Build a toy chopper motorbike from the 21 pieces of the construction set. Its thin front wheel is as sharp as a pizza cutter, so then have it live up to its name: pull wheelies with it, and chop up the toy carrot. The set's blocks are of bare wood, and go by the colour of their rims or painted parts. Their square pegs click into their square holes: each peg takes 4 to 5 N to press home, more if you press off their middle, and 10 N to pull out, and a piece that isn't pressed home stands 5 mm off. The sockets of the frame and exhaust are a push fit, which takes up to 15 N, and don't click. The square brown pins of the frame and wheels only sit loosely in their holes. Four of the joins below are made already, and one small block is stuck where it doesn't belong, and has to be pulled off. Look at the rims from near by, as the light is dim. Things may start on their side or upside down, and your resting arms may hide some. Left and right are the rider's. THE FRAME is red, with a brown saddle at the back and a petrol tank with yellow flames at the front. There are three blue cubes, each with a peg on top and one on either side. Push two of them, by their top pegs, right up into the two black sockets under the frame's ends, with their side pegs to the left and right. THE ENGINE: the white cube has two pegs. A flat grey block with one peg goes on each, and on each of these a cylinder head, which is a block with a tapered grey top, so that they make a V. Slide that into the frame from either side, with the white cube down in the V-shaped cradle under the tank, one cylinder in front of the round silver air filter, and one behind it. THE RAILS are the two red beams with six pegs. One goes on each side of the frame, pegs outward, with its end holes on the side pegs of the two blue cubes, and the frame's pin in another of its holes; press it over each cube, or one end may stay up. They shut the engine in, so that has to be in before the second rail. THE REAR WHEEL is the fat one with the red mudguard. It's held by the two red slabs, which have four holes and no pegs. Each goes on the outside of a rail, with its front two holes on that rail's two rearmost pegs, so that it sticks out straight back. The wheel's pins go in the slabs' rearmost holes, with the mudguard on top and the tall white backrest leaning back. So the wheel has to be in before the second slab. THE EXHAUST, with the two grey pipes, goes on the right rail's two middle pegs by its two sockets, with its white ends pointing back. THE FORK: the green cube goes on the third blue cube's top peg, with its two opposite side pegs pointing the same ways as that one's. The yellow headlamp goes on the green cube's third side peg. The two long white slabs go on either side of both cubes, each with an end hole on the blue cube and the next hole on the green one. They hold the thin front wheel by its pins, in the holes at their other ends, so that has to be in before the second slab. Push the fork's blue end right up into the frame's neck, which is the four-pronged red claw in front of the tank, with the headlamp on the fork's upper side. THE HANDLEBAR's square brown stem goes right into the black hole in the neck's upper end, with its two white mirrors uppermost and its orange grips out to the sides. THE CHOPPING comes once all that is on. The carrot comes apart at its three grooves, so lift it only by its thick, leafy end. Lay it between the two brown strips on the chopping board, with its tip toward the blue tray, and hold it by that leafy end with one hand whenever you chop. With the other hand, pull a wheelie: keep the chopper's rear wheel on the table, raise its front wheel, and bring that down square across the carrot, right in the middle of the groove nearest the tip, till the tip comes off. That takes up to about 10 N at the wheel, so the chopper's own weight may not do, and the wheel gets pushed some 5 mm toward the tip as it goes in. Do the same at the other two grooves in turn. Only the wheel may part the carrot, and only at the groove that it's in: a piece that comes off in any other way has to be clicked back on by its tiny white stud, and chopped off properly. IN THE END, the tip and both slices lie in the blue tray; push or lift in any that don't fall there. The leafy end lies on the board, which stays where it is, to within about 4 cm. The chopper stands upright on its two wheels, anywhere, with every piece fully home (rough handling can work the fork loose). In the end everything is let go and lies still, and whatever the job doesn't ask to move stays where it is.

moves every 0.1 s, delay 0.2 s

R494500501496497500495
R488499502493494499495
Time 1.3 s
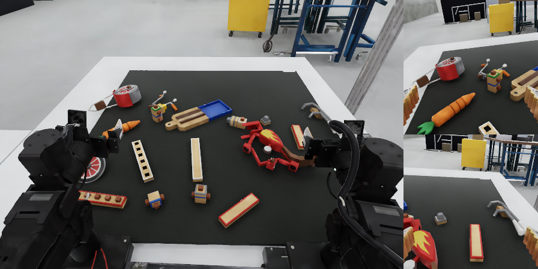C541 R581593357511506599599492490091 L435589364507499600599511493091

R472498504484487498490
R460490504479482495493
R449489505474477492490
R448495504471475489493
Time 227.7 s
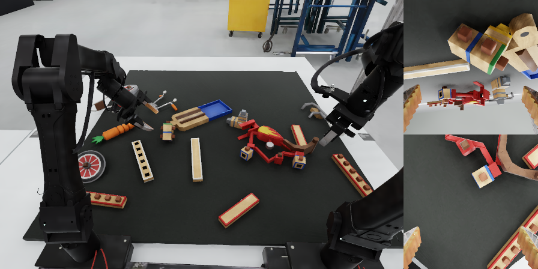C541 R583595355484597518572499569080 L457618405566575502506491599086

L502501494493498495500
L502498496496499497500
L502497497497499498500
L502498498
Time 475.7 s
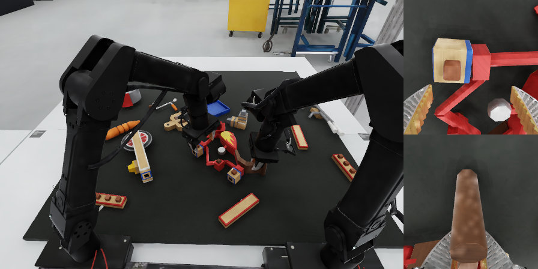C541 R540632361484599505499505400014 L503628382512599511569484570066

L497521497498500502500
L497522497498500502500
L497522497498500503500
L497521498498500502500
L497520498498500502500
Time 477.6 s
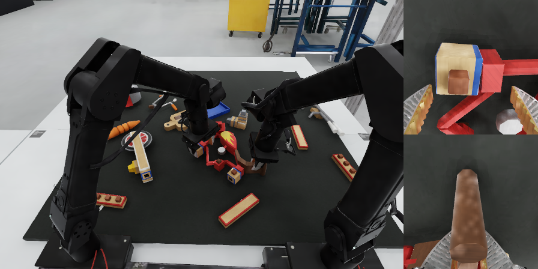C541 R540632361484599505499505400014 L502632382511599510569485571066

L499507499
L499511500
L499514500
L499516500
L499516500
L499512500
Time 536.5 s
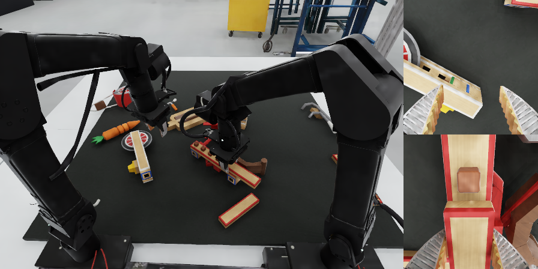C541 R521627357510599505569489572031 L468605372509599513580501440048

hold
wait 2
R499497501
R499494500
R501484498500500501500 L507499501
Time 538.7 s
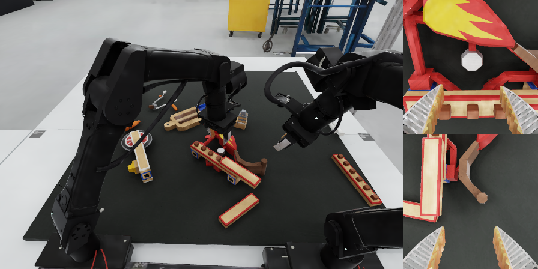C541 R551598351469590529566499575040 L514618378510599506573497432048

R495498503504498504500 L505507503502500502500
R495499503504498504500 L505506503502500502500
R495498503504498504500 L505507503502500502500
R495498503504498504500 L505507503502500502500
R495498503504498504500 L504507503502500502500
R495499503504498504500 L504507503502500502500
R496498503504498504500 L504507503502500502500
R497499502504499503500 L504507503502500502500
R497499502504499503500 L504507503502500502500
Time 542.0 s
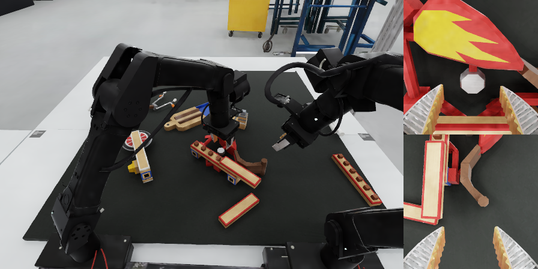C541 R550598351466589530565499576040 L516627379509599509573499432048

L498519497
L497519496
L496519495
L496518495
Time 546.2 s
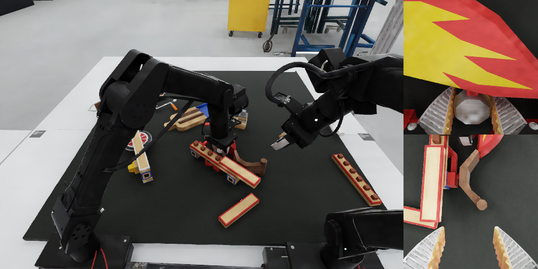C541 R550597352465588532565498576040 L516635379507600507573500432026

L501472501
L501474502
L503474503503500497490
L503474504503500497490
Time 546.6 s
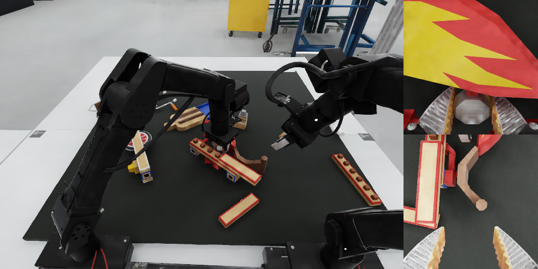C541 R550597352465588532565498576040 L516633378506600506573500432026

L504474504503500497490
L504474504503500497490
L504474504503500497490
L504474504503500497490
L504474504503500497490
L504476504503500497490
L503478503503500497490
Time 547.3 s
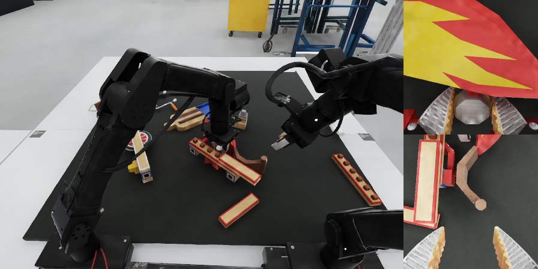C541 R550597352465588532565498576040 L516632378506600506573500432026

L503478503503500497490
L503478504503500497490
L503478504503500497490
L503478504503500497490
L503478504503500497490
L504478504503500497490
L503480504503500497490
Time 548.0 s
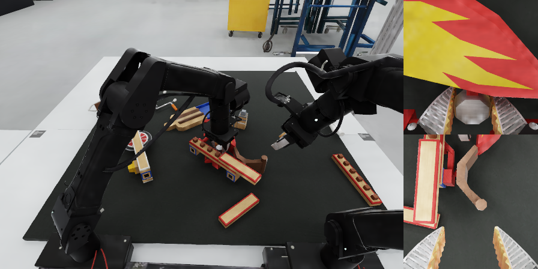C541 R550597352465588532565498576040 L516632378505600506573500432026

L502484503503500497490
L501490501
L500493501
L500495501
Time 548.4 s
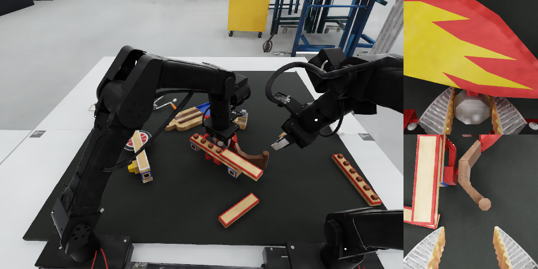C541 R550597352465588532565498576040 L517628379508599508573500432026

L500495500
L500492500501501497490
L499490499502502496490
L498484497504506491490
L496481495505509486490
L497479496508512482490
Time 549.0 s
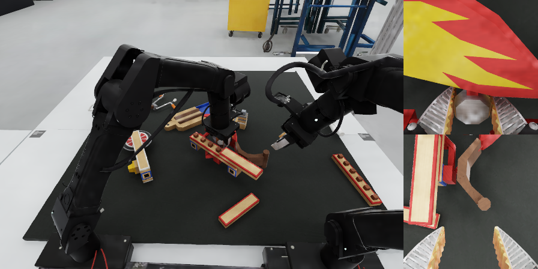C541 R550597352465588532565498576040 L516626379509599509572500431026

L502476497509514478490
L505476502511514476490
L507476503512515476490
L508476503513516476490
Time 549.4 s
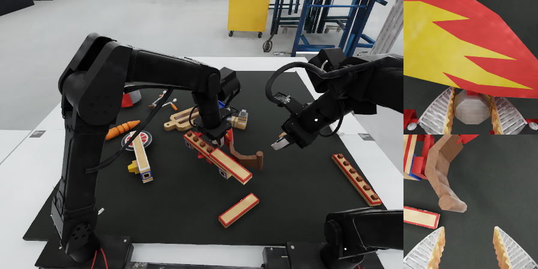C541 R550597352465588532565498576040 L511619374522597513563496422026

L509475502514517476490
L509473502515517476490
L509472502517517476490
L510470502518517477490
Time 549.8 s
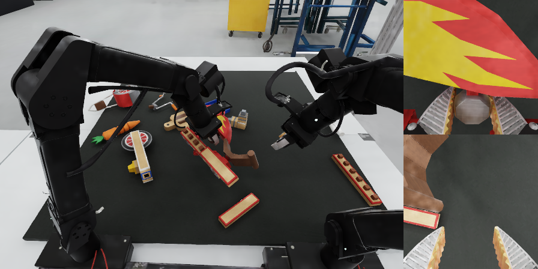C541 R550597352465588532565498576040 L509614371539590518550495414026

L510470502519517477490
L510469503520517478490
L509468503521517478490
L509467502523517479490
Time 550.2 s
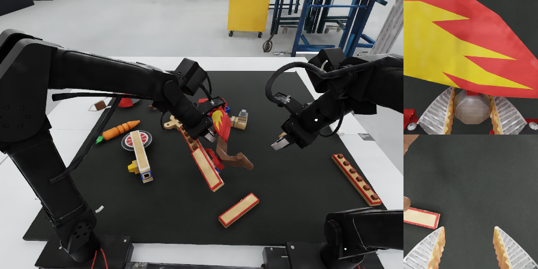C541 R550597352465588532565498576040 L507609369553582523539500408026

L508466502524517479490
L508464501525517480490
L508463502525516480490
L508463501526516481490
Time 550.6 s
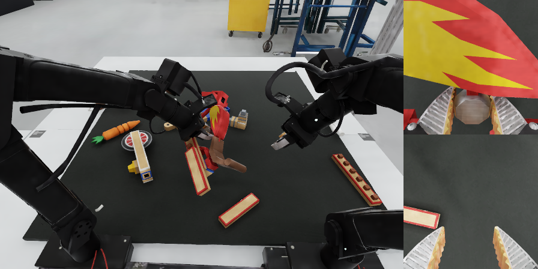C541 R550597352465588532565498576040 L505604367566570527527512404026

L507463500527516481490
L506462499528516482490
L505461499529516482490
L504460499530515483490
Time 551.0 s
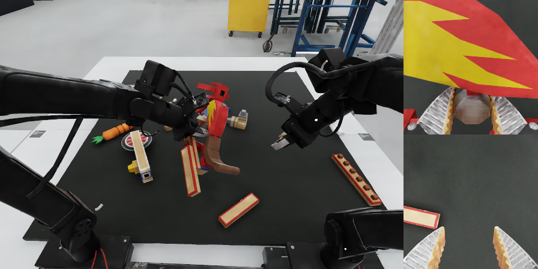C541 R550597352465588532565498576040 L504598366576558530517527405026

L504460498530515483490
L503460497531515484490
L502459496531515485490
L501459495532514486490
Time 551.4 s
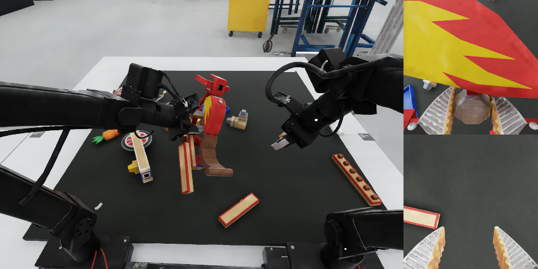C541 R550597352465588532565498576040 L503592364585542532509547412026

L500459494533514486490
L500461493533513487490
L499462492533513487490
L498462492534512488490
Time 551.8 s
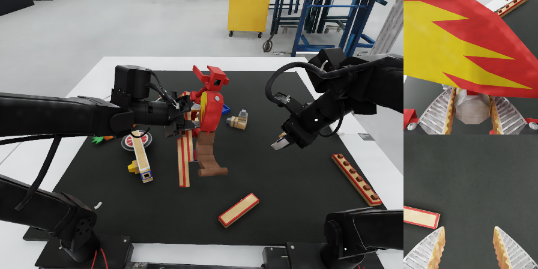C541 R550597352465588532565498576040 L502586363590529531505565424026

L497461491535512488490
L496461491535511489490
L495462489535511490490
L495463489535510491490
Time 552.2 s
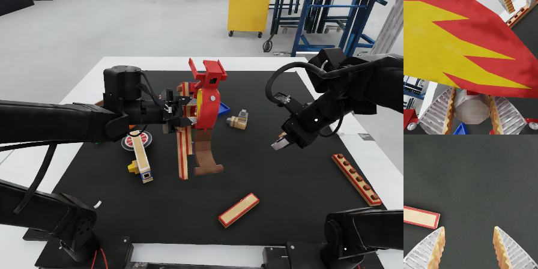C541 R550597352465588532565498576040 L501581362594518529504579439026

L494464488536510491490
L494466488536510492490
L493467487536509492490
L492468487536508493490
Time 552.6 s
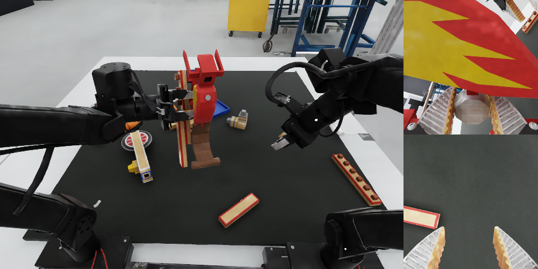C541 R550597352465588532565498576040 L500573361597506525504593462026

L492469486536508493490
L492471486535507494490
L492473486534507494490
L493478488529505495490
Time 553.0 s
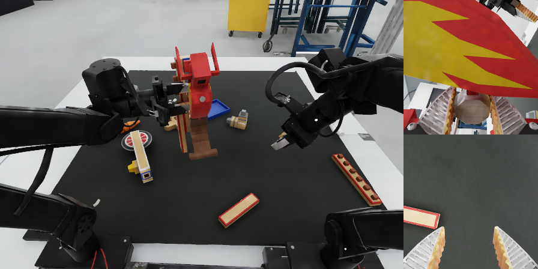C541 R550597352465588532565498576040 L498567359598496519506599487026

L493482490524504496490
L494487492518503496490
L495490494514502497490
L495492495511501497490
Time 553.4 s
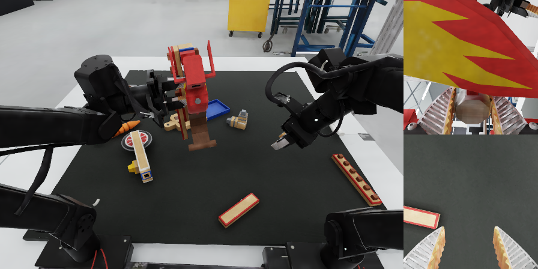C541 R550597352465588532565498576040 L498563358599492514508600502026

L495494496510501497490
R494499501500499505500 L495494497509501497490
R487498503500499510500 L495494497509501497490
R470495506500496523500 L496495497508500497490
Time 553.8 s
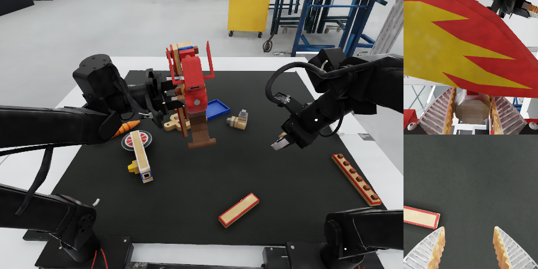C541 R550597352465588532565499576040 L497562357599491513509599506026

R454491510500494535500 L496495498508500497490
R441485515499490545500 L496495498508500497490
R433480517497486550500 L496495497508500497490
R429476518495481552500 L496496498507500498490
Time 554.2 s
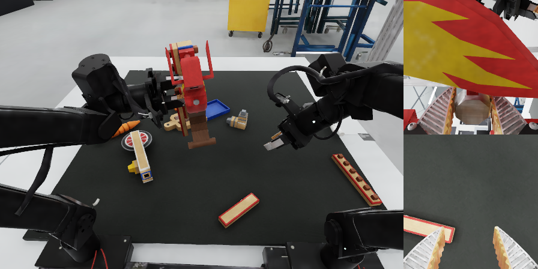C541 R541598352444578528561516577040 L497562357599490512509599507026

R427471516494477553500 L496496498507500498490
R431469512494474549500 L496496498507500498490
R436468506495471545500 L496496498507500498490
R453470502497475535500 L496496498507500498490
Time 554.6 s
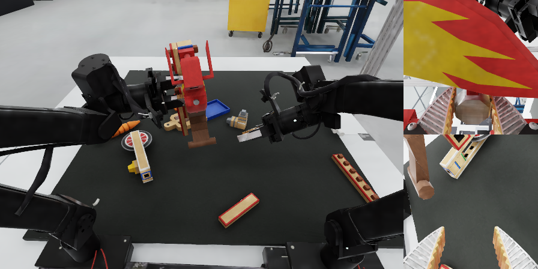C541 R522597358412546511535548580040 L497562357599490512509599508026

R467474499499479526500 L496496498506500497490
R481477497502486517500 L496496498506500497490
R488482498503490512500 L496496498506500498490
R492486498504493508500 L496496497506501498490
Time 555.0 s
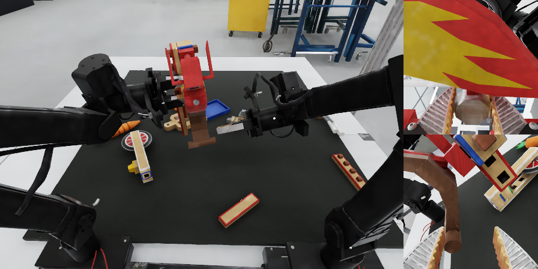C541 R511593359402521493507559581040 L497562357599490512509599508026

R493491498502494506500 L496496497506501498490
R494495498501495504500 L496496498506500497490
R494496498501495503500 L496496498506500497490
R494498498501495503500 L496496498506500497490
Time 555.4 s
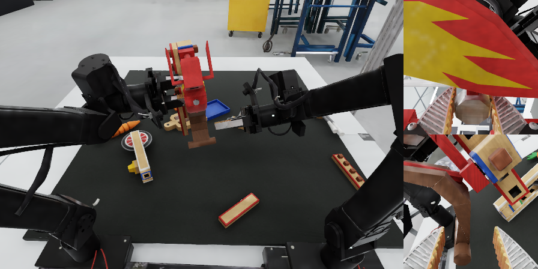C541 R510590359402517491503557582040 L497562357599490512509599508026

R494498498501496503500 L496496497506500498490
R494498498501496503500 L496496497506500498490
R494497498501496503500 L496496497506500498490
R495499497501496502500 L496497498506501498490
R495499496501495502500 L497498498506501498490
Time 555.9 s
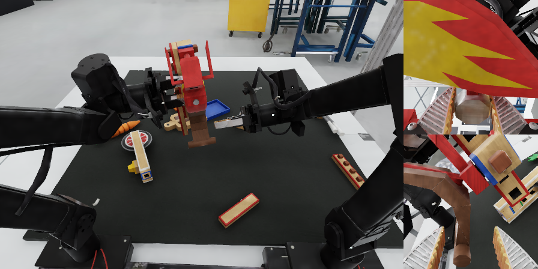C541 R510589360402516492502557582040 L497561357599490512509599508026

R495499496501495502500 L497498499506500498490
R495499496500496502500 L496498499506500498490
R495499497500496502500 L496498499506500498490
R495499497500496502500 L497498499506500498490
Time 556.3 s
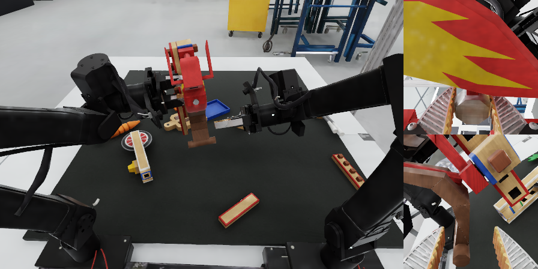C541 R510589360402516491502557582040 L497561357599490512509599508026

R495499497501496502500 L496498499506500498490
R495498497501496502500 L496498499506500498490
R495499497500496502500 L497498499506500498490
R494499497500496502500 L496498499506500498490
R495499497500496502500 L496498499506500498490
R495499497501496502500 L497498499506500498490
R495499497501496502500 L497498499506500498490
R495499497500496502500 L496498499506500498490
R495498497500496502500 L496498498506500498490
R492499497500496502500 L497498498506500498490
R490499496500495503500 L497498499505500498490
R483501494499495504500 L497498498505501498490
R478503493497495504500 L497498498506501498490
R475504493497496504500 L497498498506500498490
R475502496498497503500 L496498499505500498490
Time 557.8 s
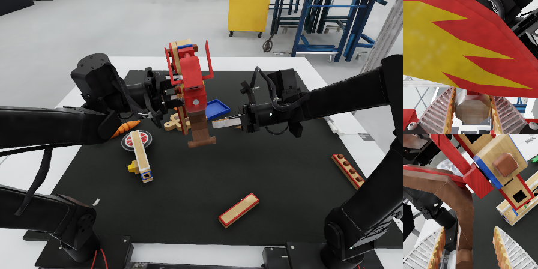C541 R507590358402514489499558581040 L497561357599490512509599509026

R481500500 L496498499505500498490
R483500502 L497498498506501498490
R484503502 L497498499505500498490
R484505501 L496498499505500498490
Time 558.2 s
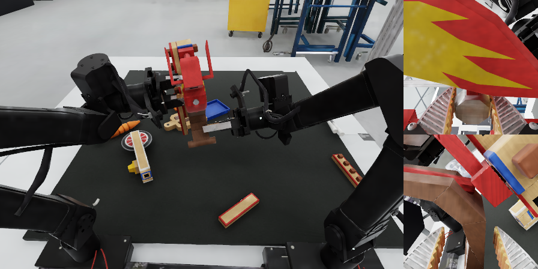C541 R501589356402512485495560580040 L497561357599490512509599509026

R484506501 L496498499505500498490
R486506501 L497498499505500498490
R486506501 L497498499505500498490
R487506502 L496498499505500498490
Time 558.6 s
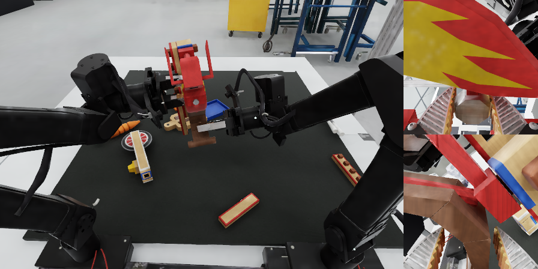C541 R498589356402511485495561579040 L497561357599490512509599509026

R488506502 L497498498505501498490
R489506502 L497498498506501498490
R491505502 L497498499505500498490
R492505502 L496498499505500498490
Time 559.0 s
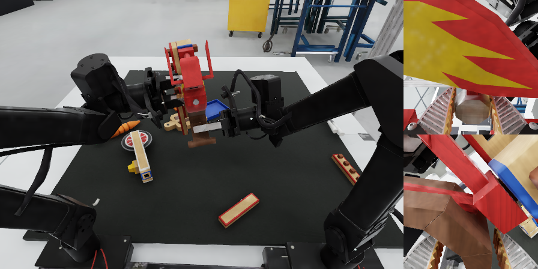C541 R496589355402512485495561579040 L497561357599490512509599509026

R493505502 L496498499505500498490
R494505502 L497498499505500498490
R494505502 L497498499505500498490
R494505502 L496498499505500498490
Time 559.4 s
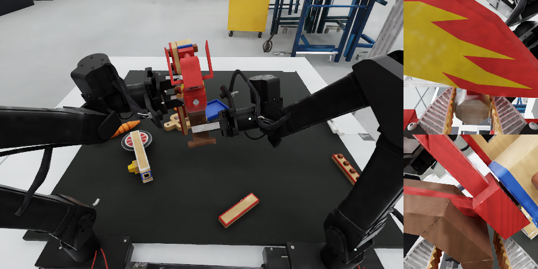C541 R495589356402511485495561579040 L497561357599490512509599509026

R494505502 L497498498505501498490
R494505502 L497498498506501498490
R494505502 L497498499505500498490
R495504501 L496498499505500498490
R497501501 L496498499505500498490
L497498499505500498490
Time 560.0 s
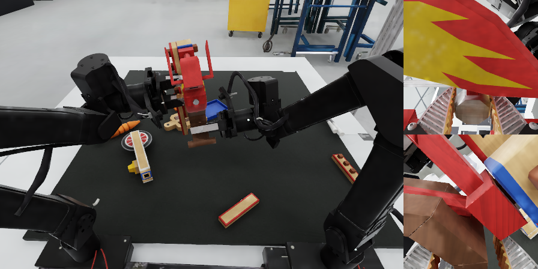C541 R494591356402512485495561579040 L497561357599490512509599509026

L496498499505500498490
L496498499505500498490
L497498498505501498490
L497498498505501498490
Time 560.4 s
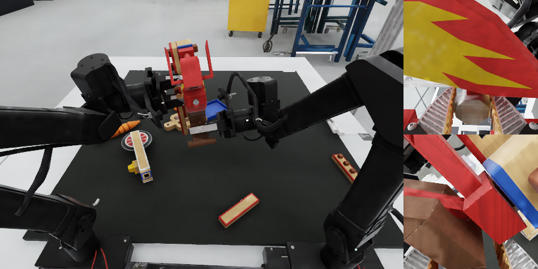C541 R494590356402512486495560580040 L497561357599490512509599509026

L496498499505500498490
L496498499506500498490
L496498499505500498490
L497498499505500498490
L496498499505500498490
L496498499505500498490
L497498499505500498490
L497498499505500498490
L496498499505500498490
L497498498505501498490
L497498498505501498490
L497498499506500498490
L496498499505500498490
L496498499505500498490
L497498499505500498490
R500500501 L497498499505500498490
R500501501 L496498499506500498490
R500501501500500501461 L497498498505501498490
R500500501500500501461 L497498498505501498490
R500499501500501501483 L497498498505501498490
R501499500499500500487 L498499496505502498490
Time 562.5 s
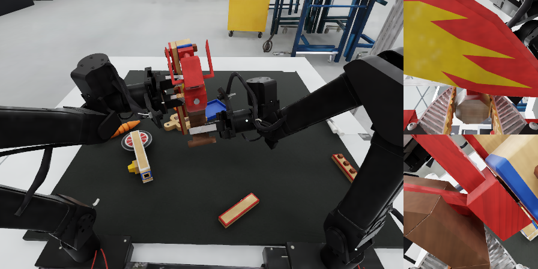C541 R493591356402512486495559581014 L497561357598489514509599509026

R502499500499500500487 L498498496505502498490
R502499500499500500487 L498498496505502498490
L498499496505502498490
L498498496505502498490
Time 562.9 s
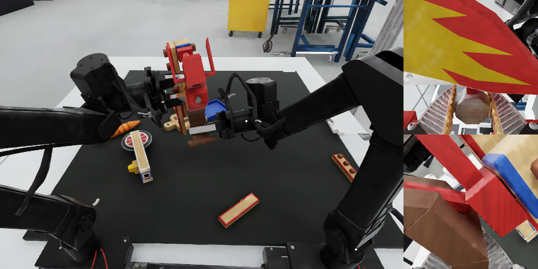C541 R493591356402511486495559581014 L497561357598489514509599509026

L498498496506502498490
L498499496506502498490
L498499496505502498490
L498498496505502498490
L498498496505502498490
L498498496505502498490
R500499498 L498499496505502498490
L498499496506502498490
L498498496506502498490
L498498496506502498490
L498498496505502498490
L498498496505502498490
L498498496506502498490
L498498496506502498490
L498498496506502498490
L498498496506502498490
L498498496506502498490
L498498496506502498490
L499497496506502498490
R500498500 L499497496506502499490
R500498500 L499497496506502499490
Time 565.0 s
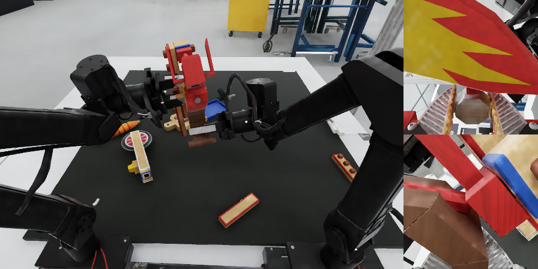C541 R493592356402512486496560580014 L497562357598489514510599508026

R500497500 L499497496506502499490
R500497500 L499497496506502499490
R500498500 L499497496506502499516
R500498500 L499497496506502499516
R500498500 L499497496506501499514
R500496501503500501490
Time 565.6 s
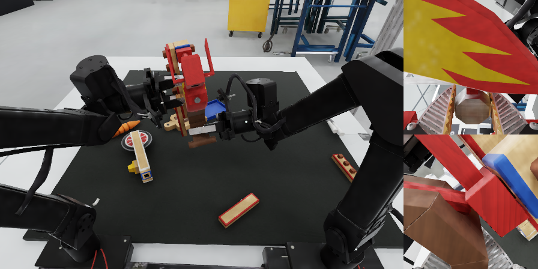C541 R493592356402512485496562578014 L496560356599487511511599513041

R500497502504500501490 L500501502
R500497502504500501490 L500501503
R500497502504501501490 L495503504496498500500
R500497502504501501490 L490505504494497501500
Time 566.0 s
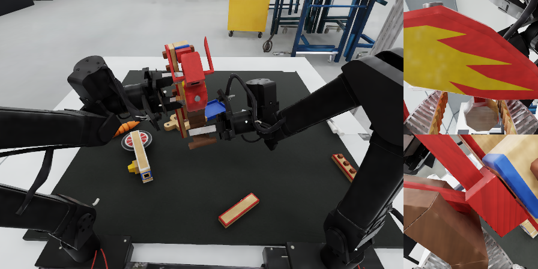C541 R493592355402511485495563578014 L496560355599487510512598515041

R500497503504501501490 L482506504493497501500
R500496503505501501490 L479506503491497501500
R499496503506501502490 L479506502490498501500
R499495503507501502490 L487506500490499500500
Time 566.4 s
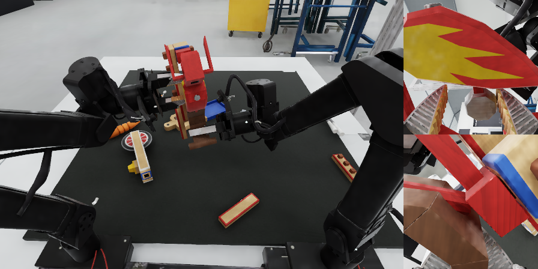C541 R493592355402512484496565576014 L492561356598487512511598517041

R499494504508501502490 L490508500490499500500
R499493504509501503490 L491508501490499500500
R499493504509501503490 L490507502490498500500
R499493504509500503490 L490506502490498500500
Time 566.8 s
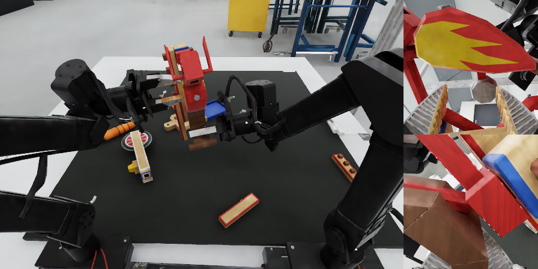C541 R494593355402512484496566575014 L488562355599488511510598517041

R499492505509500503490 L491506502490498500500
R499492505510500503490 L491506503490498500500
R499492505510500503490 L492506503490498500500
R499492505510500503490 L495506504490498499500
